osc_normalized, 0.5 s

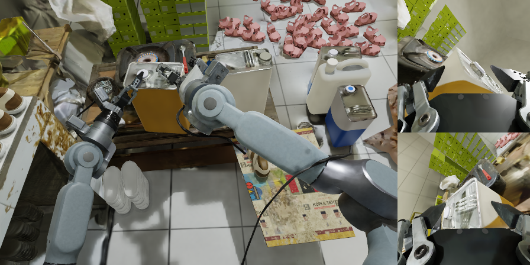R 742 138 562, 77 45 -45, -8 -64 -76, 101. L 747 247 560, 92 -38 5, -30 -63 72, 101. Camera 150 -8 1166, 53 8 -84, 1 -100 -9

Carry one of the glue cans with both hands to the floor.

[-0.017, 0.069, 0.060, 0.019, -0.014, 0.022, -1.00, -0.020, -0.071, 0.056, -0.003, -0.020, -0.030, -1.00]
